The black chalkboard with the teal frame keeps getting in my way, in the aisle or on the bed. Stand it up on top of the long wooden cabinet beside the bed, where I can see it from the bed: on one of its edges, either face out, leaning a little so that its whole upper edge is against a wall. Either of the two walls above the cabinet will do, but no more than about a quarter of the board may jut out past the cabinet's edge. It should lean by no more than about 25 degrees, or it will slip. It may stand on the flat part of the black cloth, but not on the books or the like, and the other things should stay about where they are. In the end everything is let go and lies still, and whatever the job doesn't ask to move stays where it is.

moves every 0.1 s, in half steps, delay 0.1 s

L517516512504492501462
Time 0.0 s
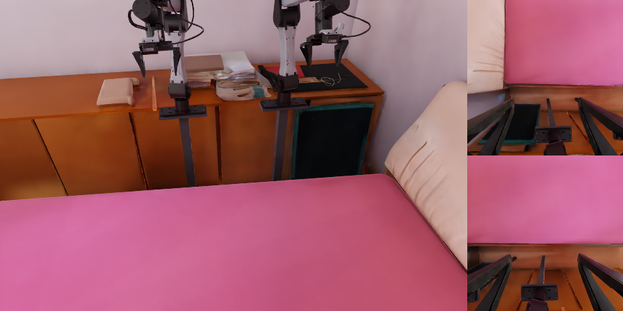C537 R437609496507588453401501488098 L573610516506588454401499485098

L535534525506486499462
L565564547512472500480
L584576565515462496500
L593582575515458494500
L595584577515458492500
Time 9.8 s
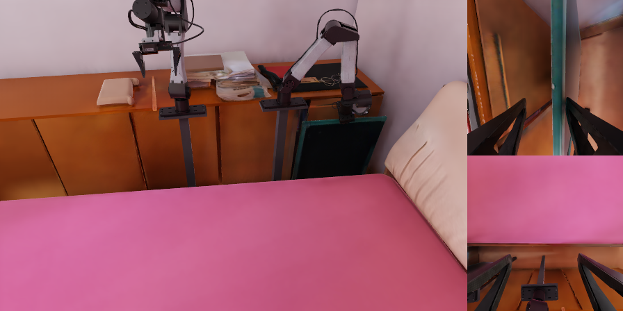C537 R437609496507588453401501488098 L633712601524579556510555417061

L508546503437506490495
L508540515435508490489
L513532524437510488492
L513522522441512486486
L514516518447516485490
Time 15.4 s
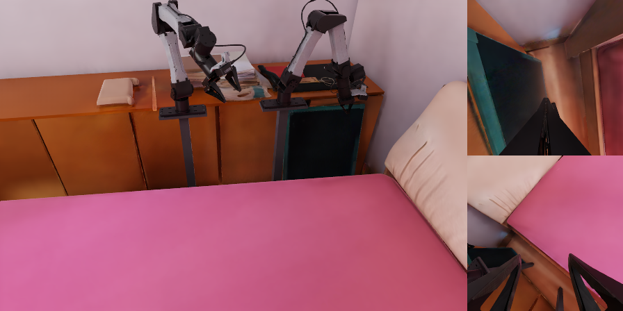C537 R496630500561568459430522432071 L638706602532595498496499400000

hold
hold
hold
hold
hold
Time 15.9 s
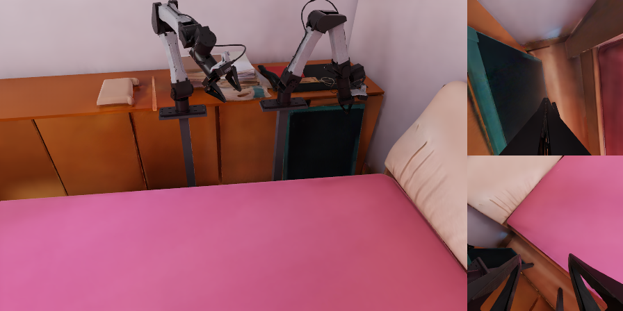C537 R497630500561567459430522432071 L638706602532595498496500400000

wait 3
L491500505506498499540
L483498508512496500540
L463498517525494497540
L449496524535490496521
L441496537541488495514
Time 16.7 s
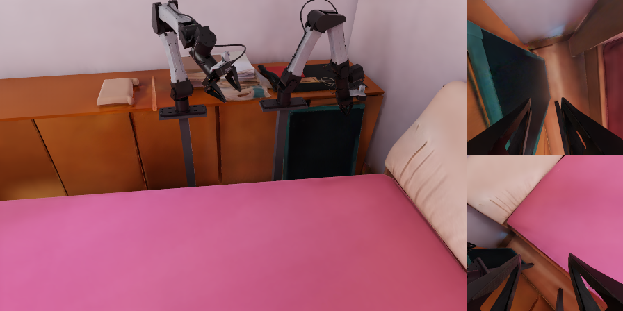C537 R497630500561567459430522432071 L633706603531595507497508400057

L443496549545484496500
L451498564543482495500
L458500573541480495500
L468500575535482494500
L472500575529484496500
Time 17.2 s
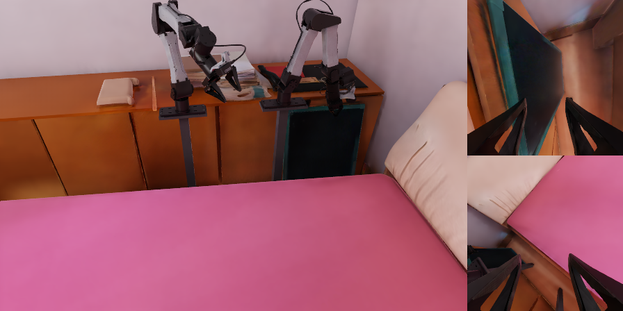C537 R497630500561567459430522432071 L623707611529591530504531405060

L476502563523488497500
L475506549518492500500
L478510529512496504500
L480512516508498503500
L483512508506498503500
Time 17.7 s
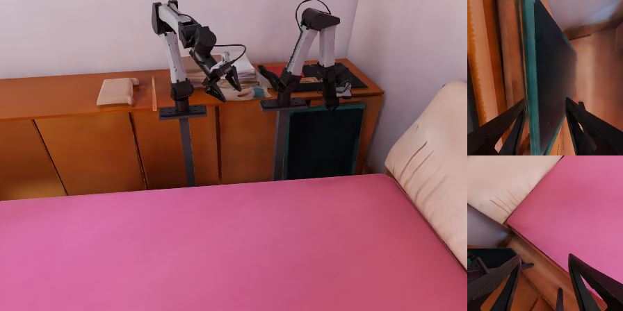C537 R497630500561567459430522432071 L621705620530587540510539409060

L483512506
L483512504
L481512504
L484510502
L490506503
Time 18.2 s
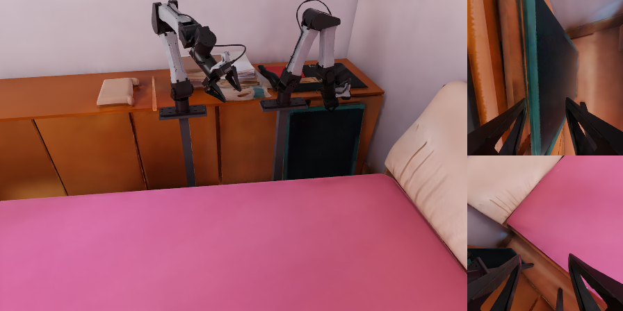C537 R497630500561567459430522432071 L619707620528586542510541409060

L498502504
hold
hold
hold
hold
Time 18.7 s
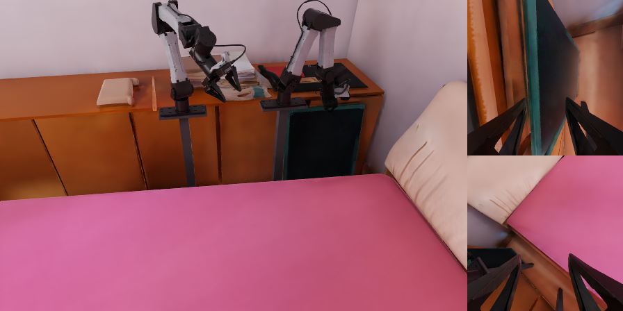C537 R497630500561567459430522432071 L619707621528586543510541410060

L498510502
L497520506
L499524506
L502520502
L508512501
L510508499
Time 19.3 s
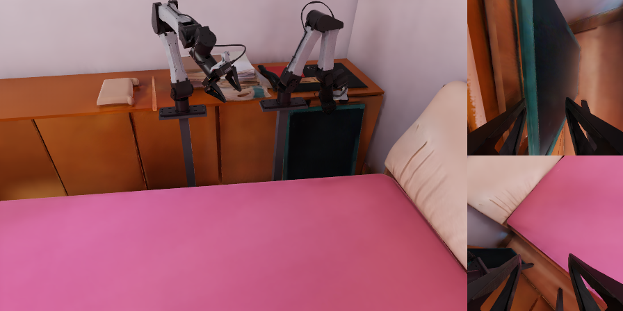C537 R497630500561567459430522432070 L618711621526587543510541410060

L508508499
L506510499
L506510499
L506510499
L506512499
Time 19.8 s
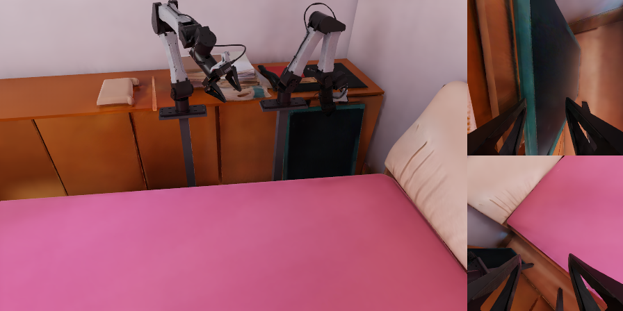C537 R497630500561567459430522432070 L618713622527586543510542410060

L506512499
L506516499
L500500500500500500500
hold
hold
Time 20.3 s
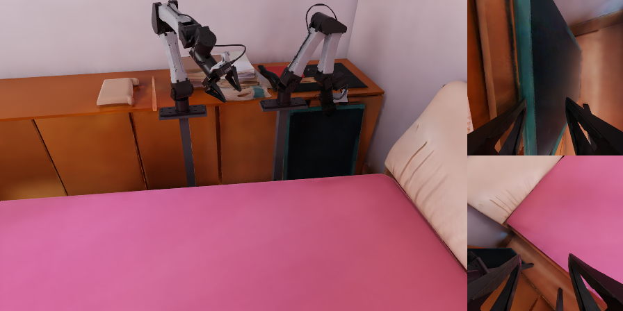C537 R497630500561567459430522432070 L619714622529585544511543410060

hold
L494504497496500503500
L495506495493500505500
L495510495493500505500
L495514495493500505500
L495518495493500505500
L495522495494500503500
L495524495494500503500
L493524495493500505500
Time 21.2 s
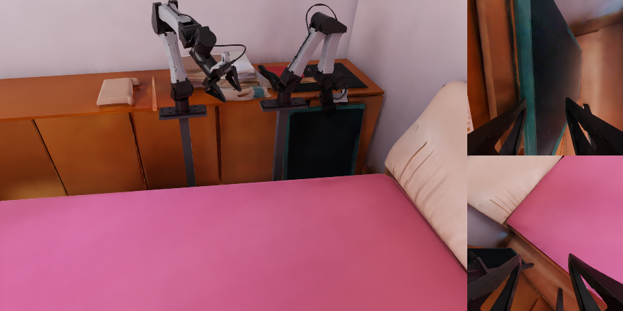C537 R497630500561567459430522432070 L619714622529585544510543410060

L500500500500500500500
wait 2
L498498498
L498496498
L499496496
L497492496496500501500
L495488495494500503500
L494486499494500503500
L502484502
L506490503
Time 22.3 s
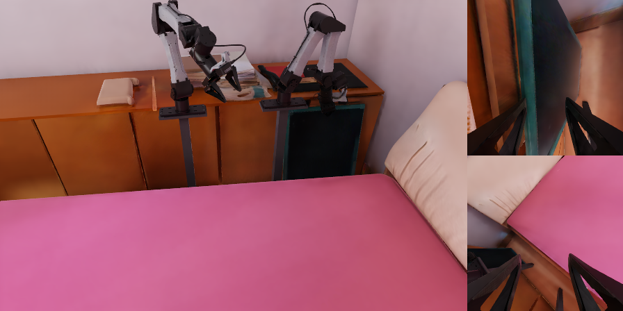C537 R497630500561567459430522432070 L617713622526587543511542410060

L512492504497504496500
L514494502499504496500
L516498500499504494500
L518500498499504494500
L518502498499504494500
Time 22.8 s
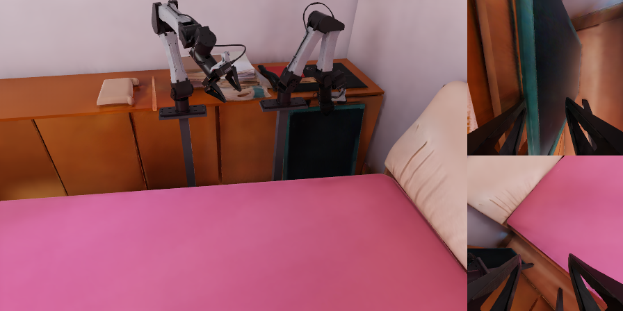C537 R497630500561567459430522432070 L616713623525587542510541409060

L517506496499504496500
L515508496
L517508494499502494500
L517510492499502494500
L513508490
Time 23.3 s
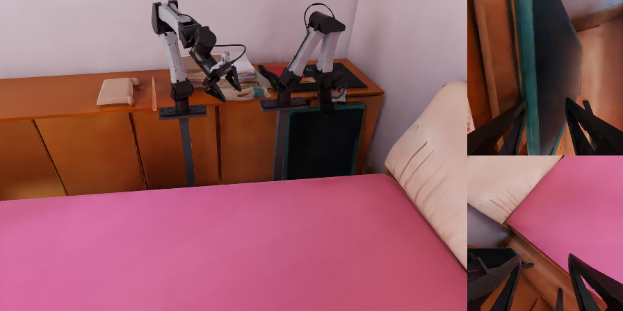C537 R497630500561567459430522432070 L617714624526586544510543410060

L511508491
L507506489
L507506489
L507506489494502497500
L507506489494502497500
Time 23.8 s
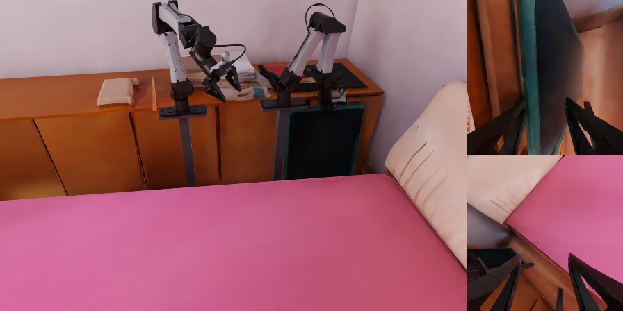C537 R497630500561567459430522432070 L617714624526586545511543410060

L507506491494502499500
L507506491494502499500
L508510485494502499500
L509514481494502499500
L509516475494502499500
L508518467492502499500
L510518457490504499500
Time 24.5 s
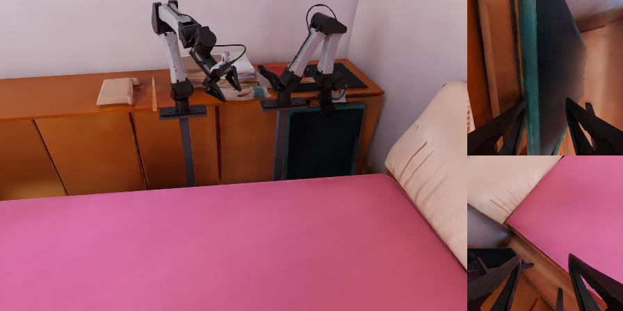C537 R497630500561567459430522432070 L617714624526584548512546412061

L509516447488506498500
L511512433484506498500
L510510423482508498500
L511506413482508500500
L512502405480508499500
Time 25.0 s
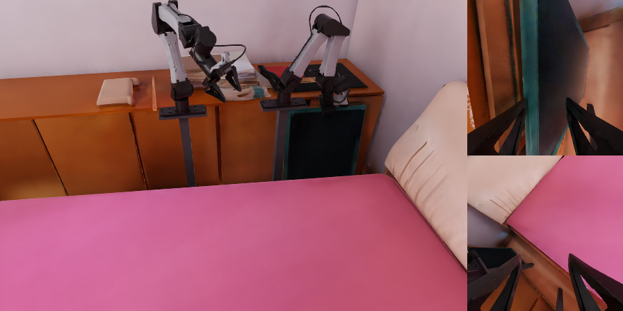C537 R497630500561567459430522432070 L618714619525582552513551415061

L513500399482508500500
L515498401484504498500
L514496409488502496500
L515494415492498497500
L516492425498496498500
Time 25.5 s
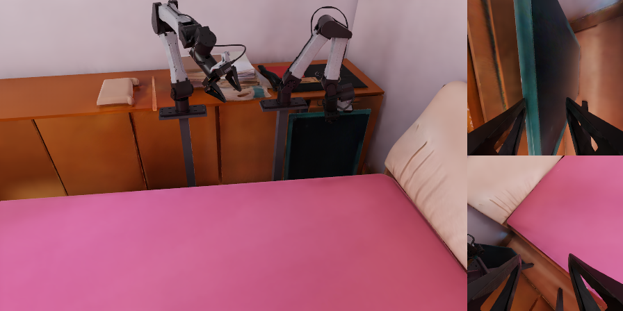C537 R497630500561567459430522432070 L619713603526582551507551415061

L514490435502496498500
L512484453510494497500
L502480472520492501500
L488476496530490504500
L484470514534490504500
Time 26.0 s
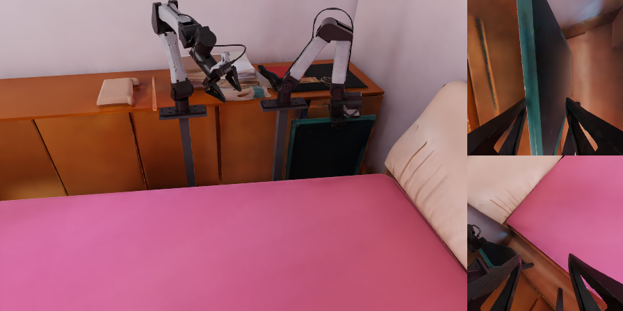C537 R497630500561567459430522432070 L623711591529580553506553416061

L485470522530492504500
L487472523526494503500
L489478525522496503500
L491482521518496502500
L493484519516496502500
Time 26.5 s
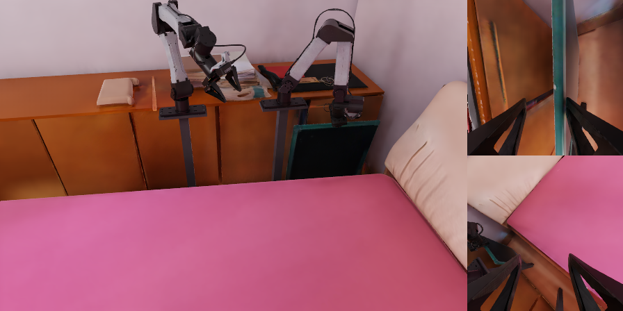C537 R497630500561567459430522432070 L623709591527576560508560420061

L494486515514498502500
L494486515512498502500
L494488511510498501500
L497492508506500501500
L499494504
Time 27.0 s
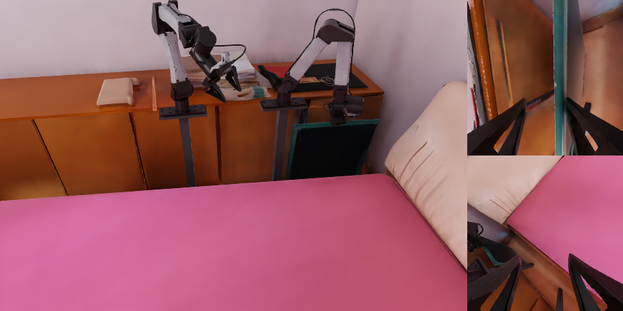C537 R497630500561567459430522432070 L622708593525573564508564424061

hold
hold
hold
hold
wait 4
L502512496488500496500
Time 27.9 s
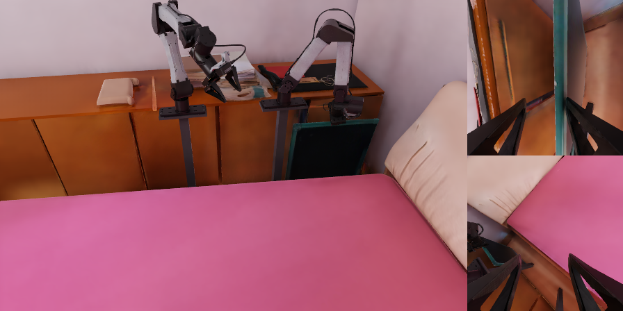C537 R497630500561567459430522432070 L621707594525572565508565424061

L504524497476500495500
L505536493460500495500
L507544491448500493500
L511546493440502492495
L515548496435504490495
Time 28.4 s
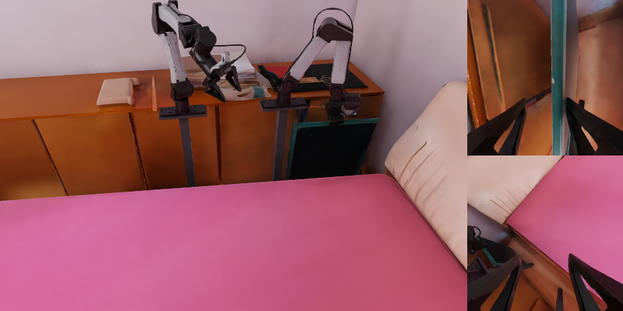C537 R497630500561567459430522432070 L619713596524583551511550414059

L519540507433506487489
L523534511435510486492
L525524513440512484486
L525518509445516485489
L522514501453518488482
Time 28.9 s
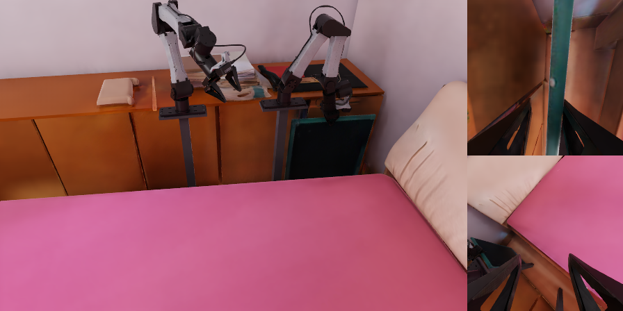C537 R497630500561567459430522432070 L618718604526594522518518403039

L517510492461518489488
L518508482471516492494
L515508478479514493500
L513510477484510496500
L511510479488508496500
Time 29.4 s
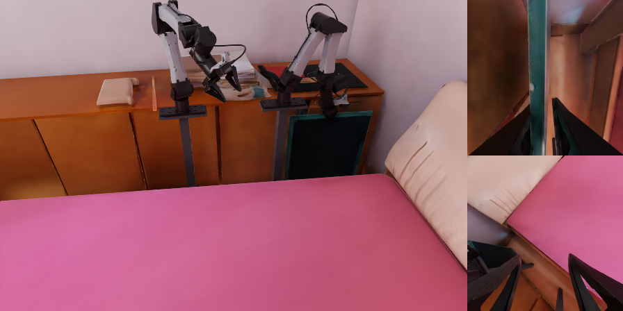C537 R497630500561567459430522432070 L619718605530595509514505401027

L510510483488506496500
L510508485490504497500
L509506489492504497500
L511502493494502497500
L508500497
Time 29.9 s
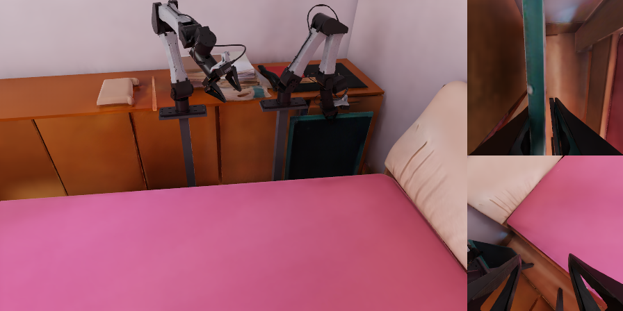C537 R497630500561567459430522432070 L620720603530595504512501401027

L506498501
hold
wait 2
L498504504
L497506506
L497506506502500500473
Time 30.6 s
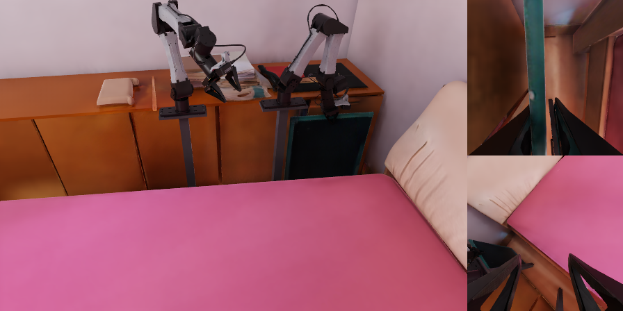C537 R497630500561567459430522432070 L620720603531595503511500401027

L499504504502500500473
L502502502502500500489
L500502498500500500488
L502502498498500500488
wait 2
L501496496
L502490498
L502480496
L502470496
L506460497
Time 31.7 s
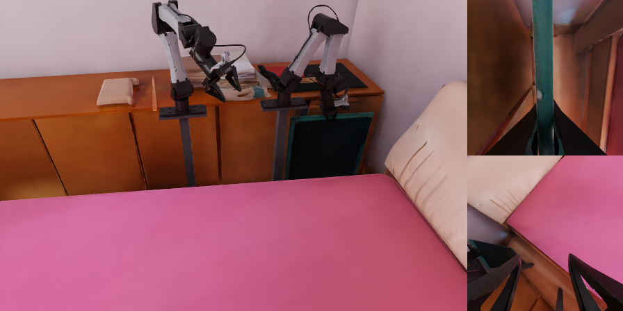C537 R497630500561567459430522432070 L620720604530595504511501401013

L512450498
L522448501
L534446504501500492490
L539452509504498488490
L543458512504498484490
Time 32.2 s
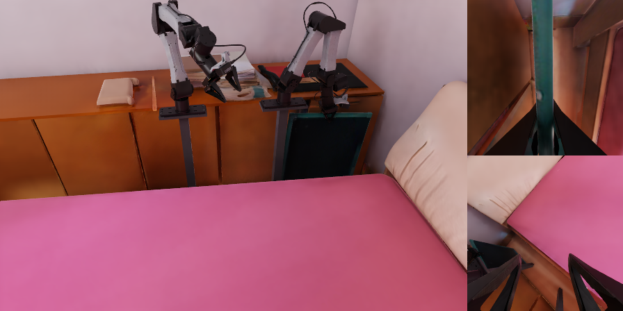C537 R497630500561567459430522432070 L617716603524597502511499401013

L541462511504498482490
L541464511504498482490
L541464511506498483490
L541464511506498483490
L541466511504498484490
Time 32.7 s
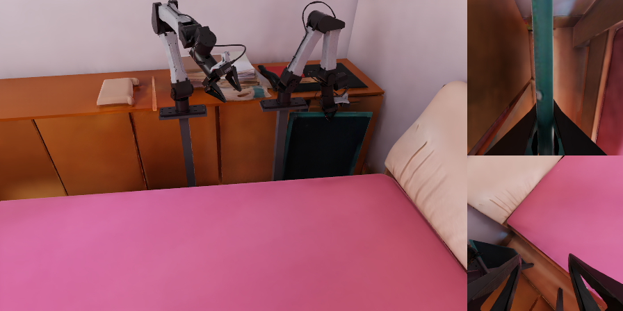C537 R497630500561567459430522432070 L618715603525597502512499401013

L535474511504498486490
L525484507503500490490
L514494504
hold
hold
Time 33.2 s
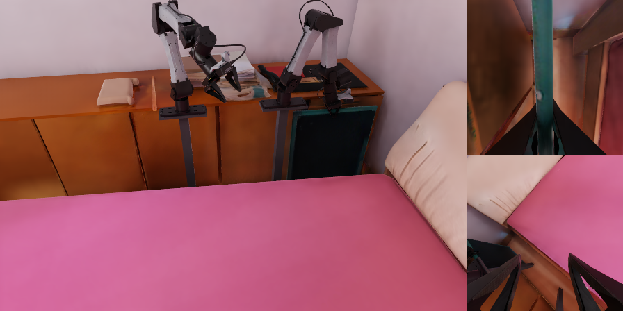C537 R497630500561567459430522432070 L623712605531595504512500401013

hold
hold
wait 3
R508502503498498498500 L506500489500498500490
R514504504498496498500 L513498479
R528506506497492494500 L521496462500492498490
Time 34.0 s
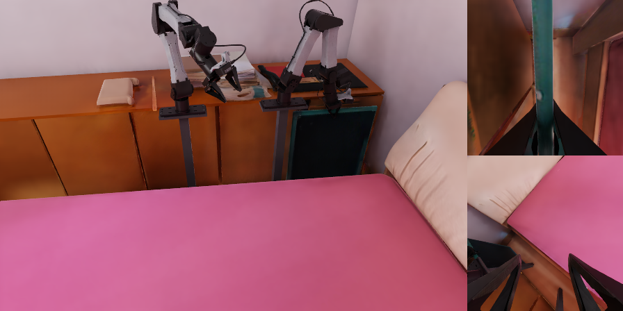C537 R497631501562568460431522431070 L623712603530595504511501401013

R538504505493490491500 L528494451500486498490
R554506507492486487500 L539488434500480498490
R565508508490482483500 L544482423501474496490
R579510510487480478500 L545472417501470496490
R587512511487478476500 L541464417500466498490
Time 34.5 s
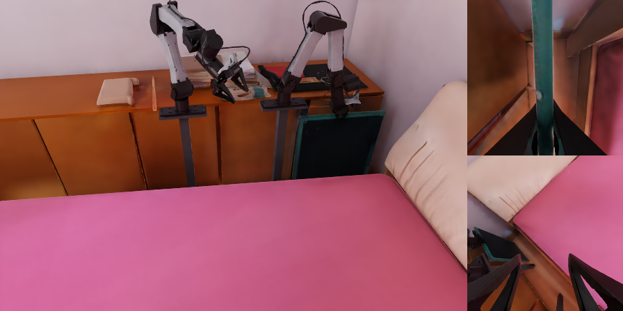C537 R506633505569563464440522423070 L630710587531595504514500401013

R593508514485476474500 L534452422500464500490
R595502514483476472500 L530442427502466500490
R594498518482476469500 L526426443506470501490
R594496520482476467500 L524414453508474501490
R590494524482476467500 L526398473510480501490
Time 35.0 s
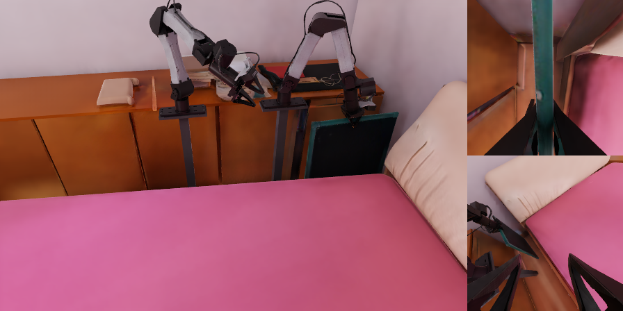C537 R524639511582551474458522412070 L637701567530595504523497403013

R587492525482476467500 L524388487512486502490
R585490529482478467500 L520378501512494502490
R582490533484478468500 L515374508512498502490
R578492536484478468500 L507372511512502502490
R574492538484478468500 L501370508512504502490
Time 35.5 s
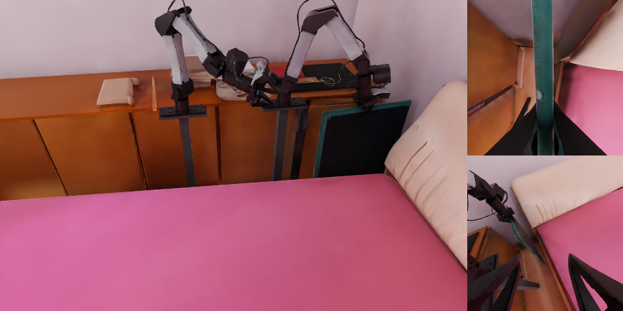C537 R539642519592537485477519405070 L643680561530595504526497403013

R569492541484478466500 L493368505512506502490
R567492543484478466500 L488366502512508502490
R563490546484478466500 L481364504510508501490
R562490548484478466500 L477362507510506499490
R558490554483478463500 L471362508510506499490
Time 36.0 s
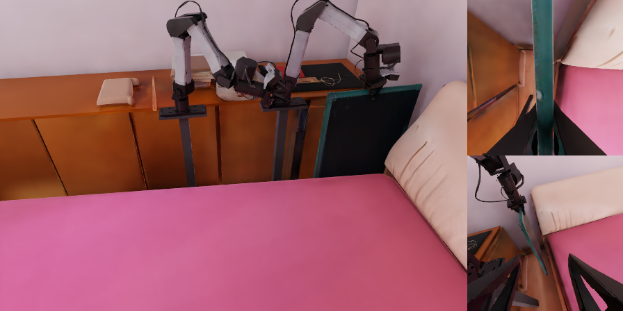C537 R553645529597523498495514401070 L644658558529596504521498402013

R555494556483478463500 L465362508508506499490
R548490553484480466500 L461372509510504499490
R542486548484482466500 L456382510510502499490
R538478537486486466500 L458400513510500499490
R534474531486488468500 L458414515510498499490
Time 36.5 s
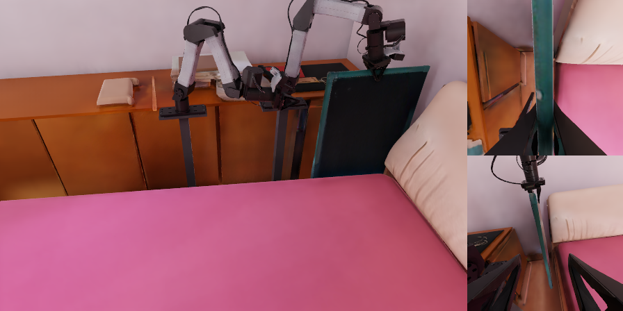C537 R561650541599509512511508401070 L640637555529596503516498401013

R525474521489492472500 L463432517508496499490
R520476517491494477500 L469442520508494499490
R513480508492496483500 L479454521508494497490
R510486501494498487500 L487462521507494495490
R508488497495500491500 L493468519507494493490
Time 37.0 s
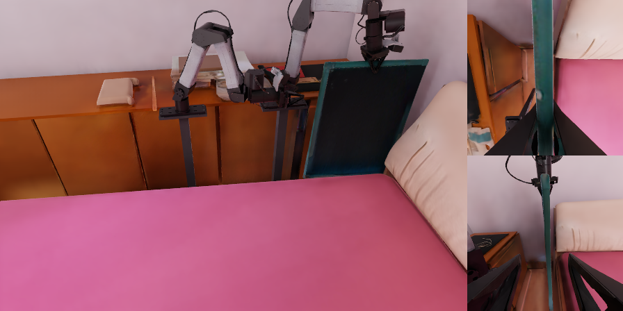C537 R564648545599500516516502401070 L635631554526596504516499401013

R506494497497502494500 L497470520507494493490
R507496495 L499470520507496491490
R507498495 L500470518507496491490
R507498495 L500476518507496493490
R504500497 L498482514505496493490
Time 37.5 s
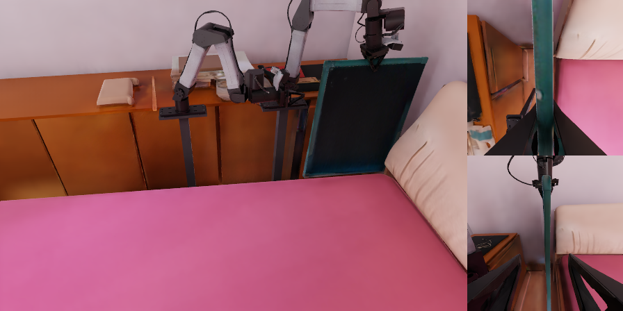C537 R565647545599498517517501401070 L635629555528596505517501401013

L499490510
L499496506
hold
L502506498
L502506498
